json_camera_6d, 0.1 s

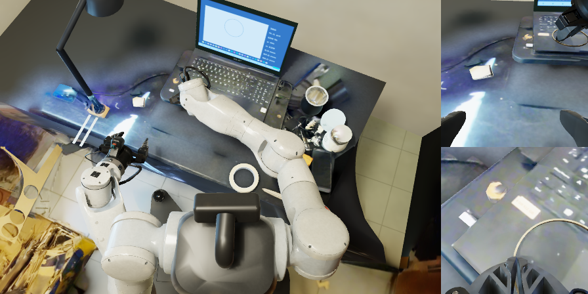R -125 -194 1244, -20 -19 96, 94 -33 13, 2. L -292 -28 1108, 22 -57 79, 96 26 -7, 82. Camera 1162, 1 -32 -95
{"right": {"position": [-0.125, -0.194, 1.244], "rotation": [-0.292, -0.924, -0.246, 0.936, -0.329, 0.126], "gripper": 0.002}, "left": {"position": [-0.292, -0.028, 1.108], "rotation": [0.169, -0.779, -0.604, 0.962, 0.265, -0.073], "gripper": 0.082}}

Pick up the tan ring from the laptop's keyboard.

{"right": {"position": [-0.124, -0.193, 1.251], "rotation": [-0.291, -0.924, -0.247, 0.936, -0.328, 0.127], "gripper": 0.000}, "left": {"position": [-0.292, -0.028, 1.108], "rotation": [0.169, -0.779, -0.604, 0.962, 0.265, -0.073], "gripper": 0.082}}
